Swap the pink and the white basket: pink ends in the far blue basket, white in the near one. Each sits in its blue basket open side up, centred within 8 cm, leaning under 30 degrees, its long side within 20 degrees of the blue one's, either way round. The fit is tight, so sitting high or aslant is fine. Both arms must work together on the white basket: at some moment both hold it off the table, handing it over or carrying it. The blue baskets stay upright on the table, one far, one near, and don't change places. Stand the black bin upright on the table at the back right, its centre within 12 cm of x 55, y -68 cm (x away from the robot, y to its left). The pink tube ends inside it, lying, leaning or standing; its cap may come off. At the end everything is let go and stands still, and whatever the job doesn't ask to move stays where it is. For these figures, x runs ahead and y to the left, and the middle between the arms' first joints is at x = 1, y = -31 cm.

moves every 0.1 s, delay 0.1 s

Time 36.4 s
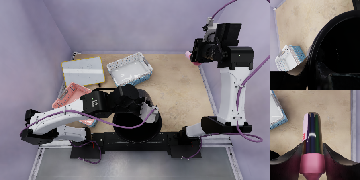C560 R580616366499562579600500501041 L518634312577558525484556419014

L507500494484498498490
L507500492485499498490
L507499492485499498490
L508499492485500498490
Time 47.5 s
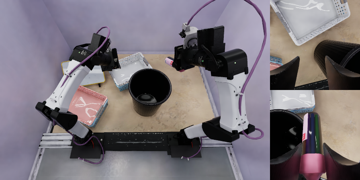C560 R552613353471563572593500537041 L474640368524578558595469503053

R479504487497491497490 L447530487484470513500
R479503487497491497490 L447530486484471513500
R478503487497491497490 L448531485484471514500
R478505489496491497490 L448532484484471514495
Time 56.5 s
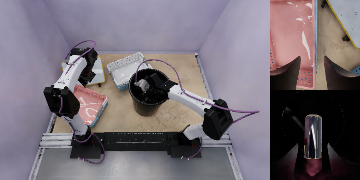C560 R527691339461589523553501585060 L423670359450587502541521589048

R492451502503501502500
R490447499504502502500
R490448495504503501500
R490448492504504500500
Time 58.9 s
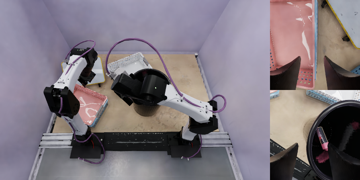C560 R498637325472573562571472565060 L423670359450587502541521589048

R498493502509509501500
R497493501509509501500
R497493501508508501500
R499492503507507502500
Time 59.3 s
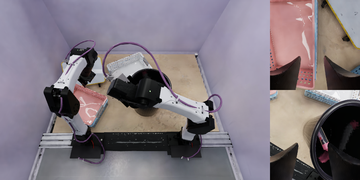C560 R496638324476571566573469561060 L423670359450587502541521589048

R502490504507507503500
R504488505506506503500
R504489505506506503500
R504489504506505503500
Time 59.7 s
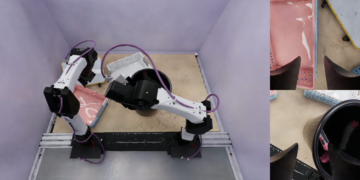C560 R496639324477571567574468559060 L423670359450587502541521589048

R504489504506505503500
R503490504505504502500
R503491503504503502500
R502492502503502502500
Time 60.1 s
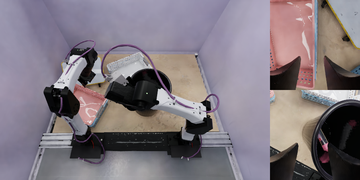C560 R496638325479568570576466556060 L423670359450587502541521589048

R502494501
R501496500
R501497500
R501497500
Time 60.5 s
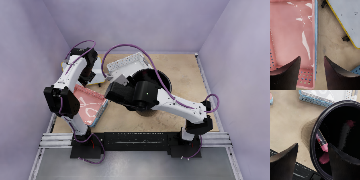C560 R496637326479567572577465554060 L423670359450587502541521589048

R501497499
R500497499
hold
hold
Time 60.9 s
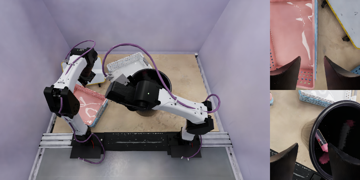C560 R497636325479566572577466554060 L423670359450587502541521589048

hold
R500502500
R500502500
R500502500
R500502500
R500502500
R500502500
R500507500
R501512501
R503521502
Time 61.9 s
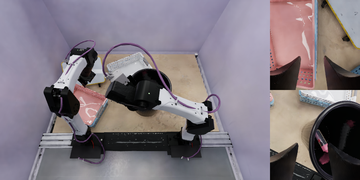C560 R497636325478566572577466554060 L423670359450587502541521589048

R503525503
R502526504
R499519505
R498515506
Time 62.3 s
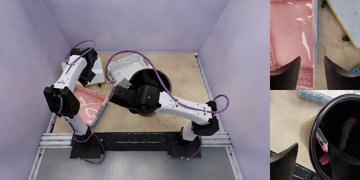C560 R499644325479566572576465554060 L423670359450587502541521589048

R497513506
R499514505
R500514504
R500512504
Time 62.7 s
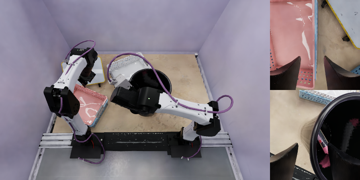C560 R499646326478566572577466554060 L423670359450587502541521589048

R500511503499500500481
R500512503499500499481
R501513503499500499486
R502511503499500499479
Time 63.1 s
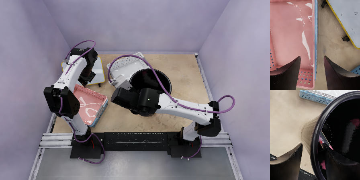C560 R499648327478566572577467554042 L423670359450587502541521589048

R502508503499500499480
R501505503499500499485
R500505502
R500505502
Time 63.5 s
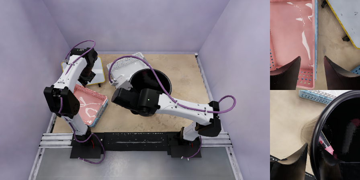C560 R499649327478566572577467554022 L423670359450587502541521589048

R500505502
R500505502
R500505501499500499491
R500505500499500499491
R500504500499500499494
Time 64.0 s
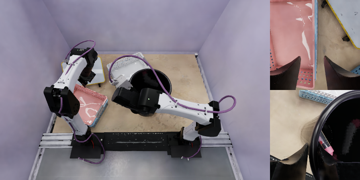C560 R500649328478566572577467554015 L423670359450587502541521589048

R499504499
R499504499
R499504499
R499504499499499499486
R499504499499499499486
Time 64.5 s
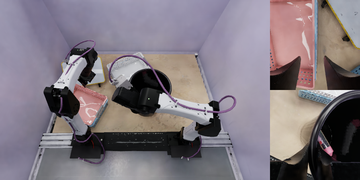C560 R500649328478566572577467554015 L423670359450587502541521589048

R499504499499500499486
R499503499
R500503499
R500503499
R500503499
R500503499
R500503499
R500503499
R500503499
R500503499
R500503499
R500502500
R500502499
R500502499
R500502500
R500502499
R500497500
R501491500
R505482503
R510474506
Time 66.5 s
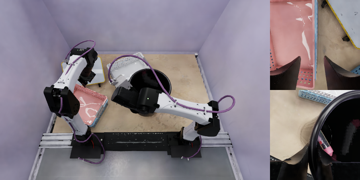C560 R499649328479566572577466554015 L423670359450587502541521589048

R522474516
R532474524502501502490
R539476531504501502490
R546480536505502500490
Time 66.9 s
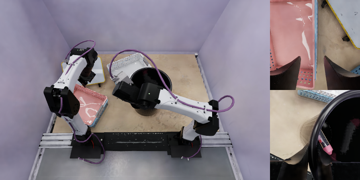C560 R502648331479570569578469555015 L423670359450587502541521589048

R548482537506501498490
R547483536506500498490
R545481534507500499490
R545480534507500499490
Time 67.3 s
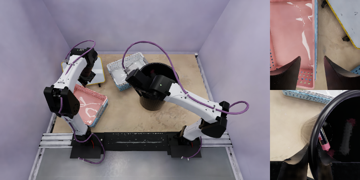C560 R515648342481571568580471552015 L423670359450587502541521589048

R544480534507500498490
R543479534508499498490
R543478535508499499490
R542478535508498499490
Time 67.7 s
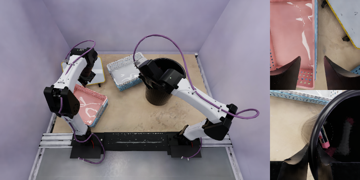C560 R524649351483571568581471551015 L423670359450587502541521589048

R541477536509498499490
R539477537509498498490
R537475537510497498490
R536474539510497498490
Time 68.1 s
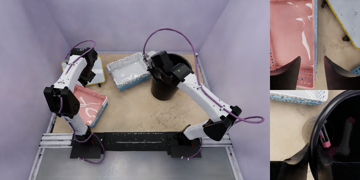C560 R537649362483572567582472550015 L423670359450587502541521589048

R534473542510497498490
R532472544510497498490
R532471545511497497490
R533470545511497497490
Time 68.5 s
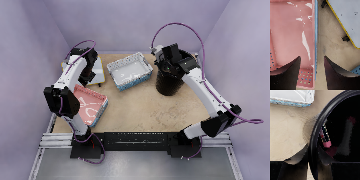C560 R546649372483573567582473551015 L423670359450587502541521589048

R534469544512496497490
R535468545512497497490
R535468544512496496490
R535467544512496496490
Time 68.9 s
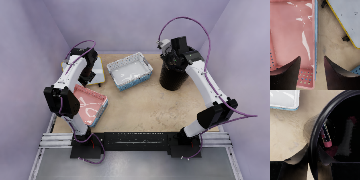C560 R554649382482573566582474551015 L423670359450587502541521589048

R535467544512496496490
R535468542512496496490
R527468531513497495490
R525470528513497495490
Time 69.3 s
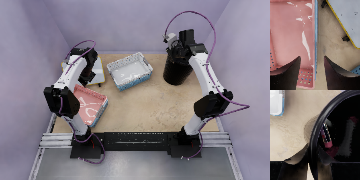C560 R564649395481573566582475552015 L423670359450587502541521589048

R523471525513497495490
R524471529513497495490
R521472526513498495490
R517477520512498495490
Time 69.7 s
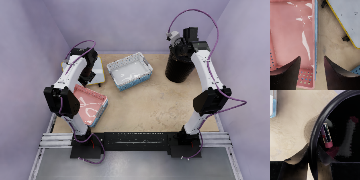C560 R568650399479572566581474553015 L423670359450587502541521589048

R514480516512499495490
R513483515511499495490
R513485516511499495490
R513488515511499495490
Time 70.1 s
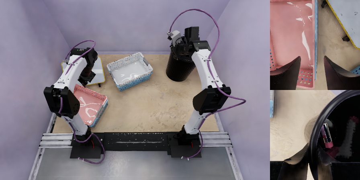C560 R569650400478571567580474554015 L423670359450587502541521589048

R513491515511500495490
R513493513510500494490
R513496512509500494490
R513496512507500494490
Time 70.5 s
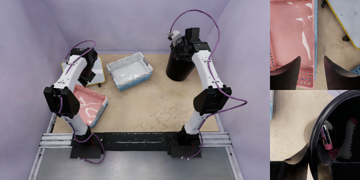C560 R569650401477569569580473553015 L423670359450587502541521589048

R513496511507501494490
R513496510506501494490
R513496510505501494490
R513496509505501493490
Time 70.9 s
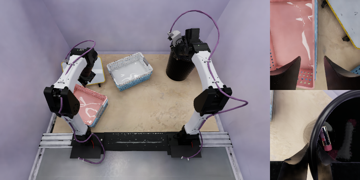C560 R569650402477568570580472553015 L423670359450587502541521589048

R513496508505501493490
R512496508505501494490
R512496507504501494490
R511496505503501495490
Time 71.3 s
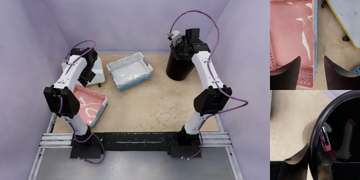C560 R569650403477567571579470553015 L423670359450587502541521589048

R510496504503501495490
R510496504503502496490
R509496503502502496490
R507496502502502497490
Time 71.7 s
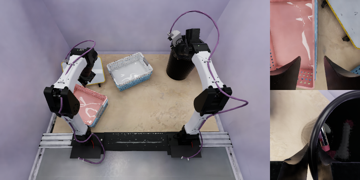C560 R570650403478566572578468553015 L423670359450587502541521589048

R506496501501502498490
R505497501
R503497500
R502497499
